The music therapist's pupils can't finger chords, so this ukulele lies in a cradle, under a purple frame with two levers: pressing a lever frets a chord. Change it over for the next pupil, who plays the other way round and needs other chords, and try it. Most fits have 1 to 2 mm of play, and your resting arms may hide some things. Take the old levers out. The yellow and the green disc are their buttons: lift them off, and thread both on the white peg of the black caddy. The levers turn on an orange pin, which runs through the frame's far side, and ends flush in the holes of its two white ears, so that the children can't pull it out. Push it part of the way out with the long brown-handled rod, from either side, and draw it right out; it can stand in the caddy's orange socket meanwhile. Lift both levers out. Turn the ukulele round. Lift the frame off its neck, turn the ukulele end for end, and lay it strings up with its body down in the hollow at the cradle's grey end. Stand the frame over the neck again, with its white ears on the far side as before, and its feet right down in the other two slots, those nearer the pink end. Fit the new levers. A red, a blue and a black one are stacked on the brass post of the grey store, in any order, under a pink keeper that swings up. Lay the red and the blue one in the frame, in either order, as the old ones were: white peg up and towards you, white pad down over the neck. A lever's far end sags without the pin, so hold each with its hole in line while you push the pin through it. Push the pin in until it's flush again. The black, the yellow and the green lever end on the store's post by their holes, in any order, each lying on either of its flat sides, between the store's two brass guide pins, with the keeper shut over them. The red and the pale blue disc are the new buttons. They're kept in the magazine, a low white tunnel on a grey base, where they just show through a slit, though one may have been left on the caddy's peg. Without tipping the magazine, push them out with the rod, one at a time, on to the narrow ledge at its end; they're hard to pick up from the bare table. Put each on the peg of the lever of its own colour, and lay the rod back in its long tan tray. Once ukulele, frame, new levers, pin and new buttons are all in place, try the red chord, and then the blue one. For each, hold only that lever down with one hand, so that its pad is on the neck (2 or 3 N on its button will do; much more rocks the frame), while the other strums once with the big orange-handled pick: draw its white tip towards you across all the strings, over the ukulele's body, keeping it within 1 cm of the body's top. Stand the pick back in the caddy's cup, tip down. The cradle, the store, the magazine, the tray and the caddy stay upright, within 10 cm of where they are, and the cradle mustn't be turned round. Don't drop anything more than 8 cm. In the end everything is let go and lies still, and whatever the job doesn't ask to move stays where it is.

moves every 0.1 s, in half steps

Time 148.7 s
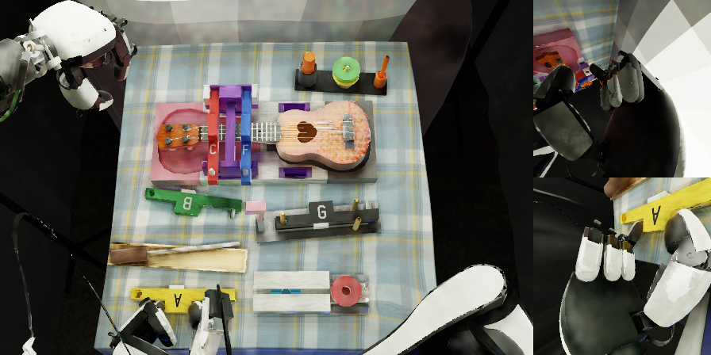C570 R462713277505586551600501490034 L440686355543588480545498589027

R503458501 L520494456526530513520
R518430515493504500490 L532494435528538512516
R528408528487504498490 L522496431529536513510
R539382547487506498490 L518498432527536514507
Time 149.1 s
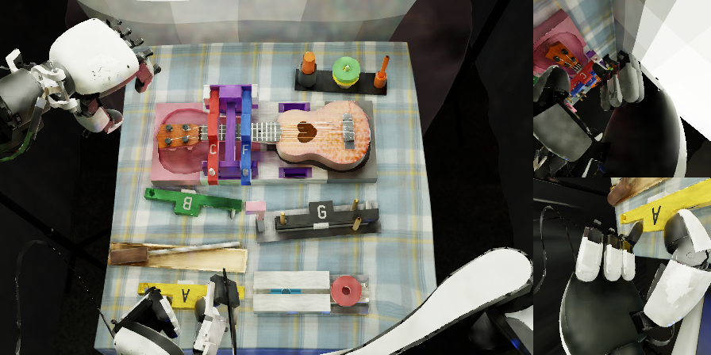C570 R466705278509590542599496487034 L446684347533594490563486576040

R548376551483506498490 L519502429527536514506
R559378553483508498490 L520508431528536516505
R566380557486510499490 L521516430528536516505
R586402559492512502490 L521524430528536516505
